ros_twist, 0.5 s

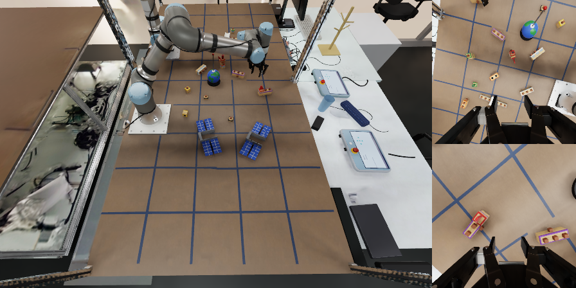R 711 -78 117, -1 0 -100, -80 60 0, 55. L 481 281 398, 0 0 -100, -97 -26 0, 55. Camera 434 -1131 991, -1 49 -87, 100 -1 -1

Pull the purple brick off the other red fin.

right_twist: {linear: {x: 0.041, y: -0.074, z: -0.013}, angular: {x: 0.00, y: 0.00, z: -0.71}}
right_gripper: {position: 0.055}
left_twist: {linear: {x: 0.000, y: 0.000, z: 0.000}, angular: {x: 0.00, y: 0.00, z: 0.00}}
left_gripper: {position: 0.056}
